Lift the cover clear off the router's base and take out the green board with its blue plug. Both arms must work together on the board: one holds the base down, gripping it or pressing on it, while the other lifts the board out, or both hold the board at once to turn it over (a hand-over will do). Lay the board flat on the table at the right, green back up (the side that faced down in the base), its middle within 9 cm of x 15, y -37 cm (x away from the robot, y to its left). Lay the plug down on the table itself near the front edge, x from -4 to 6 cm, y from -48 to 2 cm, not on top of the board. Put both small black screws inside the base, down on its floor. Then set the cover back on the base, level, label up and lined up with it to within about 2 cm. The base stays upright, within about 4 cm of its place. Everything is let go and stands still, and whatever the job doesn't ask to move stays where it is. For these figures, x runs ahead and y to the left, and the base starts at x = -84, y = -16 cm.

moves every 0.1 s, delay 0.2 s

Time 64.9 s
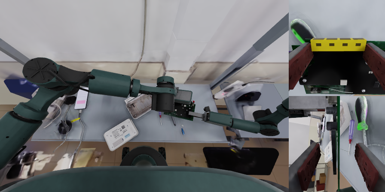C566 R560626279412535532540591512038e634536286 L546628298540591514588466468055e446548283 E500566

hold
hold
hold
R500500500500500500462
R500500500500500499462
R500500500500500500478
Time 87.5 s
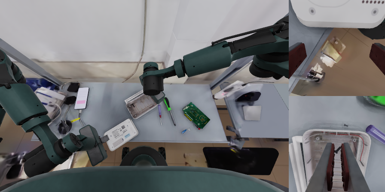C566 R514638309510599509559502420006e566534290 L444645242489599494555501417070e402551294 E500566

R484536496507471492494e463517487
R470545492511457488494e445524477
R470531492509465491494e457519479
R485512495503485497494e482508490
R496502499
hold
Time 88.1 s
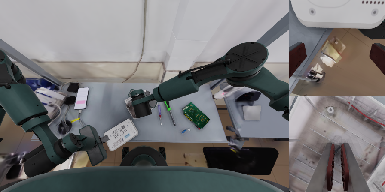C566 R503652307513595527591500458006e553540284 L444645242489599494555501417070e401551294 E500566

hold
hold
R500499500500500500518
R500498500500500500518
R500485500500500500509
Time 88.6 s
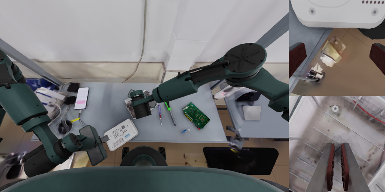C566 R503652307513595527591500458015e554539284 L444645242489599494555501417070e401551294 E500566

R500472500
R510475503499504501500
R520482505498507502500
R524484506497508503500
R524484505497508503500
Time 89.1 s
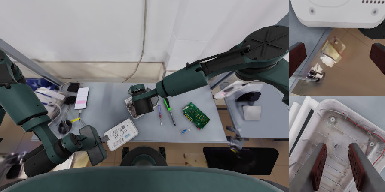C566 R508642308513596525588500453023e558532286 L444645242489599494555501417070e401551294 E500566

R514491504498505501500
R503498502
hold
hold
hold
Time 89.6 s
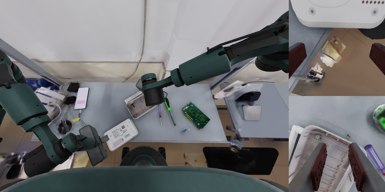C566 R514638310513597521584501446023e568528290 L444645242489599494555501417070e401551294 E500566

R508507501495511505500e516507509
R524521503486533513500e547523521
R529523505485537512500e552527521
R516512503492518505500e525515509
R503502501498503501500
hold
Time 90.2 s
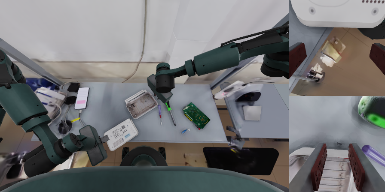C566 R523645311503600502557499418023e580534294 L445645242489599494555501417070e402551294 E500566

hold
hold
R499510499e498506500
R498528497e493519501
R498531496e493521500
R499515498e497510500
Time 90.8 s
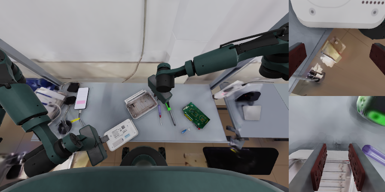C566 R522650310503600501557499418023e580537295 L444645242489599494555501417070e401551294 E500566

R500503500
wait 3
R499500499
R498501499
hold
R500502500
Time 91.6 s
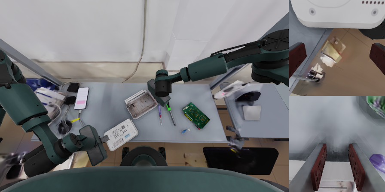C566 R522654309503600501557499418023e578541295 L444645242489599494555501417070e401551294 E500566

R500502499
R500502499
R500503500
R500503500
R500500500
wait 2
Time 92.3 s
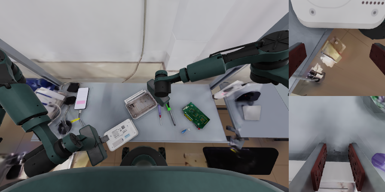C566 R521655309503600501557499418023e578542295 L444645242489599494555501417070e401551294 E500566

R500499499
R500498499
hold
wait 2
R501501500500500500476
R501501500500500500476
